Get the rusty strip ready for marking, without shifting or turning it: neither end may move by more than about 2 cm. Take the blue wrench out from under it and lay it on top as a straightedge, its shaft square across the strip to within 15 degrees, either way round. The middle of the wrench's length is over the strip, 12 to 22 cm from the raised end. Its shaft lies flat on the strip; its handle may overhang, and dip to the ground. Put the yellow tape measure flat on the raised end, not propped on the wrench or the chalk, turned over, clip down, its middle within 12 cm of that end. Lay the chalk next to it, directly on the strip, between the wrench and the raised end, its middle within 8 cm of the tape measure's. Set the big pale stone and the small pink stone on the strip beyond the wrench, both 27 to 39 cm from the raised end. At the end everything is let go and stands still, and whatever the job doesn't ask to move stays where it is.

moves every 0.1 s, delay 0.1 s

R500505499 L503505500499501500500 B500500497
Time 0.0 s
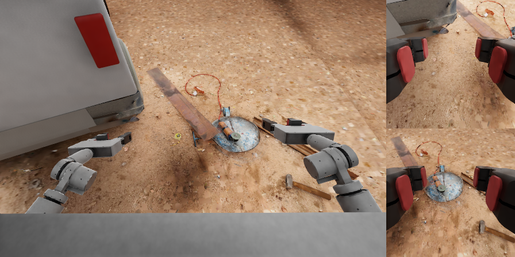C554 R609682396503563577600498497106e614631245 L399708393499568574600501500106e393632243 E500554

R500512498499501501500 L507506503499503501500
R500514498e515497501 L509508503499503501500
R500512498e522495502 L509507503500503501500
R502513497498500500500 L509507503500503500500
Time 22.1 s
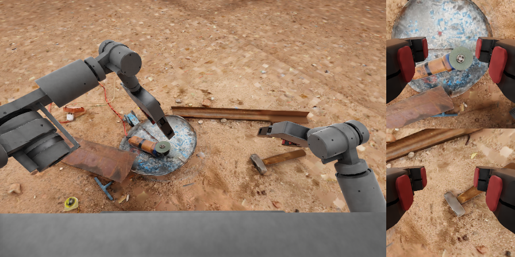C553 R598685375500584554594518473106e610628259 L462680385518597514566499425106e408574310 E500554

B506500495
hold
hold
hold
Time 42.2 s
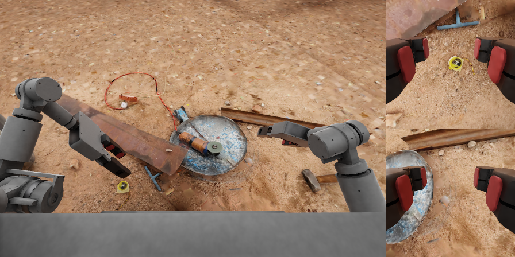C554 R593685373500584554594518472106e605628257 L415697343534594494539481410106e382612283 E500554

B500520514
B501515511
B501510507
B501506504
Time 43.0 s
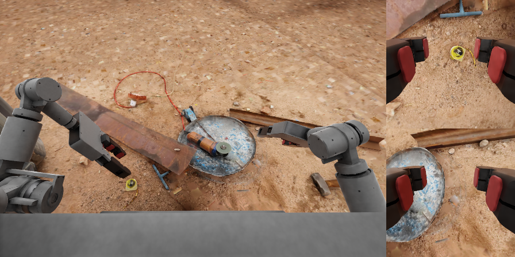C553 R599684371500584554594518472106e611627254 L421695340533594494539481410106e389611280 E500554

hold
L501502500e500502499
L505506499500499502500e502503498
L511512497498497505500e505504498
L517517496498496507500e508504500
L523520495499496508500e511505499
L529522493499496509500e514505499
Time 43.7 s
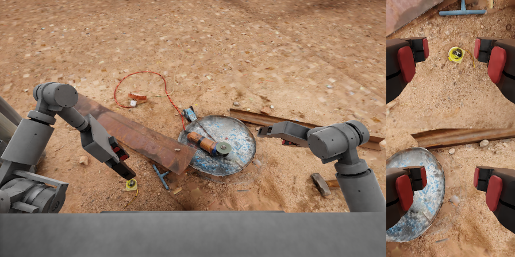C553 R599684371500584554594518472106e611627254 L427702338524597494546483413106e392613280 E500554

L536522493500496509500e516505499
L543522491502496507500e517506498
L546521489503496506500e517507496
L550518486504497505500e518506496
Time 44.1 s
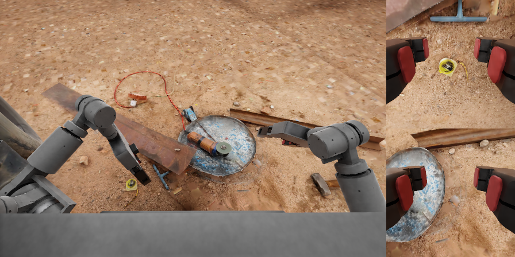C553 R599684371500584554594518472106e611627254 L444711334513599497553490416106e398615279 E500554

L553514485505497503500e518506495
L552512483505497501500e516505495
L548509482504498499500e514505495
L541506484504499499500e513504495
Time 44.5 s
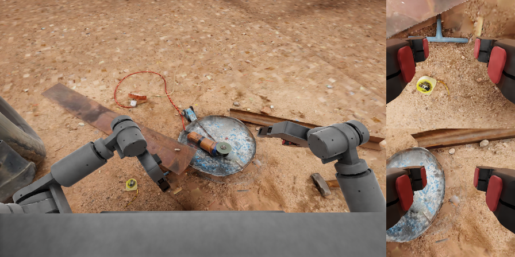C553 R599684371500584554594518472106e611627254 L466716328510599504557498418106e405616277 E500554

L531504487503499499500e510502497
L518503492e505501498
L507501497e502501499
hold
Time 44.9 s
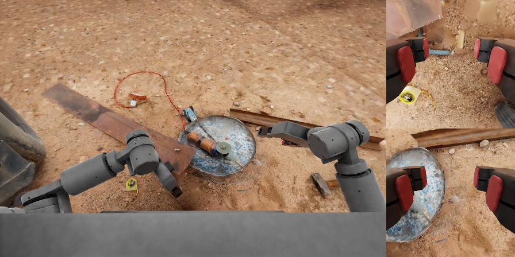C553 R599684371500584554594518472106e611627254 L475717324511599507557499418106e408617276 E500554

hold
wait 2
L501506500
L501513500
L501514501
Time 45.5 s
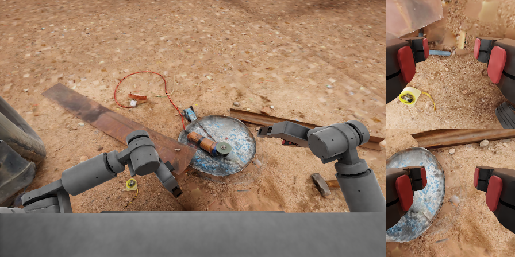C553 R599684371500584554594518472106e611627254 L475719325511599507558499418106e409618275 E500554

L501514500e508507488
L502514501e509508487
L502515500
L502514500
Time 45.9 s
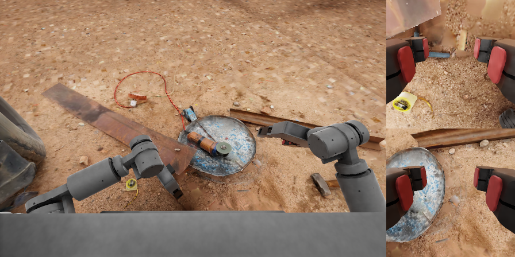C553 R599684371500584554594518472106e611627254 L476726325511599507558499418106e411619273 E500554

L501511500
L501508501
L497505496
L493501491e495509486
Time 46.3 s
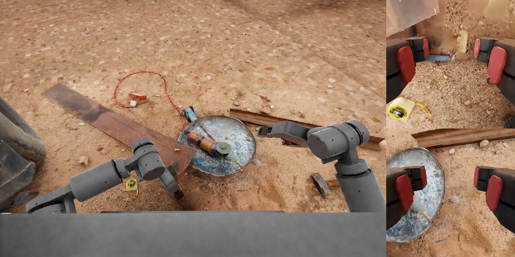C553 R599684370500584554594518472106e611627254 L476729325512599507557499418106e412620272 E500554

L490500488e494511484
L490501488
L490501489
L490501489
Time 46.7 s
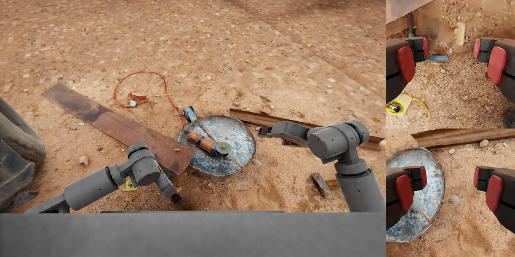C553 R599684371500584554594518472106e611627254 L473728320512599508557499418106e409623266 E500554

L493501491
L492501491e497507486
L491501490e496508484
L490502488
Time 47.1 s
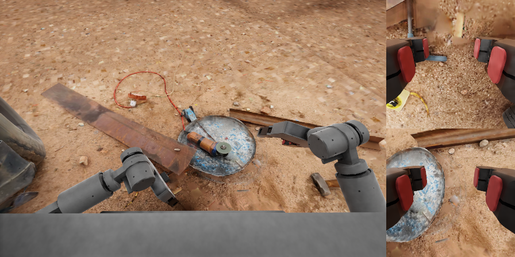C553 R599684370500584554594518472106e611627254 L470728317512599508557499418106e407625262 E500554

L490501489
L489501488
L490501488
L493501492e499506485
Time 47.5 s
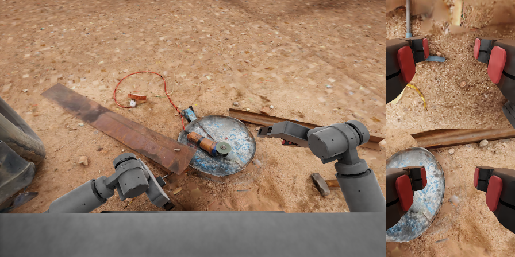C553 R599684371500584554594518472106e611627254 L466728312512599508557499418106e404628258 E500554

L496495499e505503490
L499490503
L500488505
L500487505
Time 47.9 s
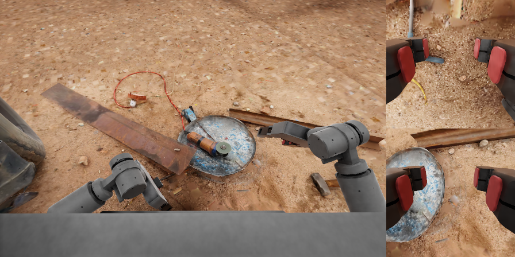C553 R599684371500584554594518472106e611627254 L464726312511599507557499418106e404628256 E500554

L499487504
L499491503
L498496508
L497499512
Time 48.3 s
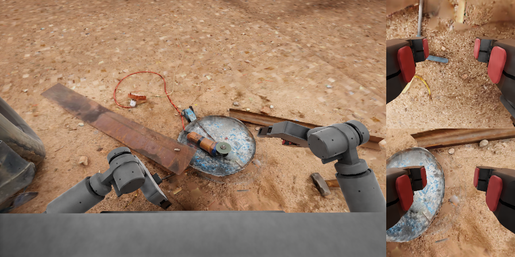C553 R599684371500584554594518472106e611627254 L463722314511599507558499418106e405627258 E500554

L496499513
L496498513501500501500
L496498513
L497499512
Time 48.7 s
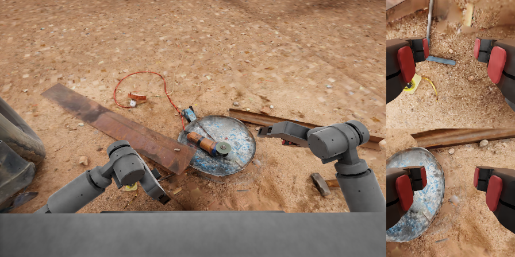C553 R599684371500584554594518472106e611627254 L462721319510599508558500418106e405626261 E500554

L497499511
L498499506
L499499505
L498500507
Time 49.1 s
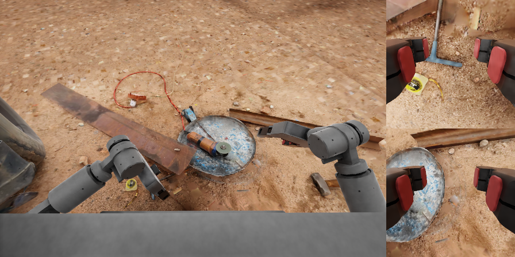C553 R599684371500584554594518472106e611627254 L460720323510599508558501418106e405624265 E500554

L498500508500500501500e496495511
L498499507e496495511
L498499506
L499500505
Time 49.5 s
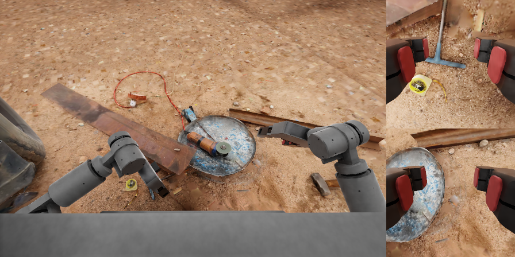C553 R599684371500584554594518472106e611627254 L460720326509599508558501418106e404623268 E500554

L499500505
L499500504
L499500504
L499500504
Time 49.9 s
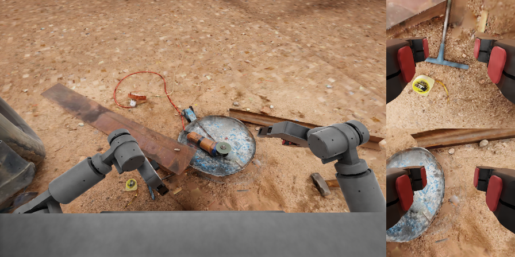C553 R599684371500584554594518472106e611627254 L459720328509599508558501419106e404622269 E500554

L499500503
L499500503
L499500504500501501500
L499500504
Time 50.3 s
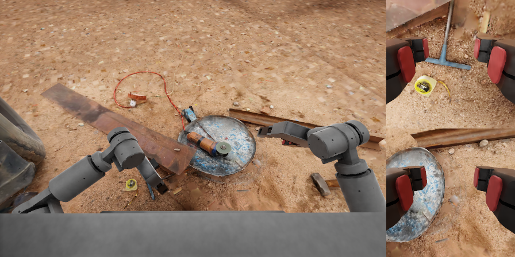C553 R599684371500584554594518472106e611627254 L458720330509599508558502418106e403621270 E500554

L499499503e495497506
L499500503e494497505
L499500504
L500500503
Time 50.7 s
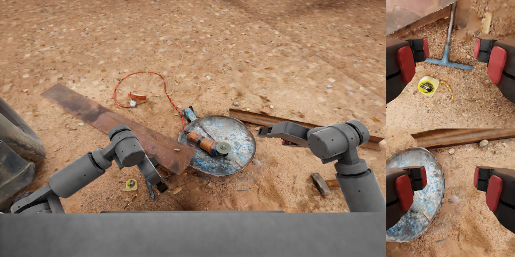C553 R599684371500584554594518472106e611627254 L458719331509599508557502418106e403620272 E500554

L499500503
hold
hold
hold
